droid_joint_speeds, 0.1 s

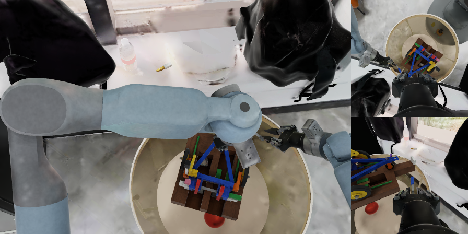R joints -151 -57 89 58 70 -3 -42, 643 -98 105, 20 64 -74, 96 -29 1, 26. L joints -67 -69 84 -96 -29 19 68, 474 -3 332, 19 -6 -98, -66 73 -17, 31. Camera 129 17 1232, 37 15 -92, 39 -92 0

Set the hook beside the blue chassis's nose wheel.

[-0.04, -0.04, 0.00, -0.04, 0.00, 0.01, 0.02, 0.75, 0.00, 0.00, 0.00, 0.00, 0.00, 0.00, 0.00, 0.70]
